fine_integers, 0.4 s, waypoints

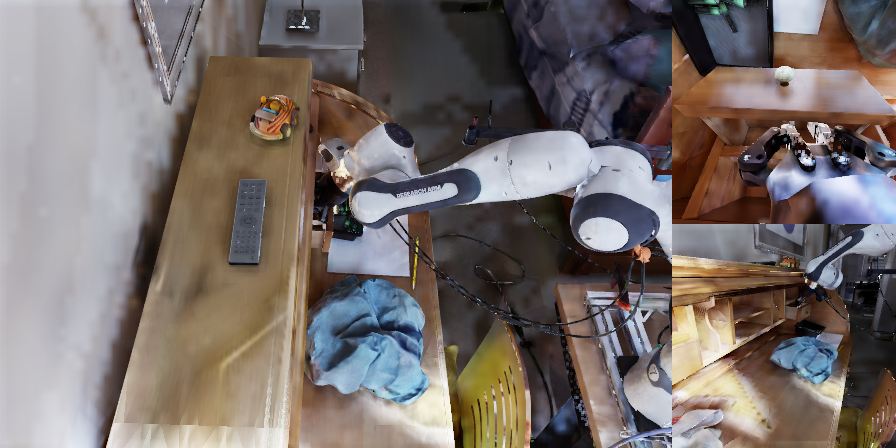R 782 -361 197, 59 -6 -81, 0 100 -7, 25. Camera 701 466 1209, 0 -62 -79, -100 -2 1
78247,-36071,19711,-299,25150,-932,2519

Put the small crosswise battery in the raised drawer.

76492,-35749,21469,-276,25402,-960,3364
